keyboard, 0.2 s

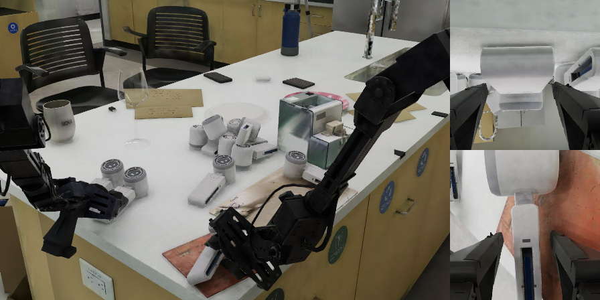R -15 540 718, -47 53 71, 59 78 -19, 41. L -246 545 916, 34 54 77, -90 -4 43, 57. Camera 577, 0 42 91, 100 0 0

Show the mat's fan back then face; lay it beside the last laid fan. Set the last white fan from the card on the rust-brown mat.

R> d9 r1 s9 L> a2 r11 s6
